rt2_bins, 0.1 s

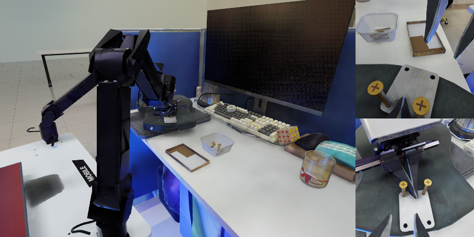R 393 8 132, 56 67 -49, 76 -65 -2, 21. L 444 47 85, -21 -87 -44, -97 23 1, 0. Camera -101 -636 444, 60 69 -40, 75 -66 0

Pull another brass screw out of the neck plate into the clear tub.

0 130 136 126 129 127 129 193 128 128 128 128 128 128 255
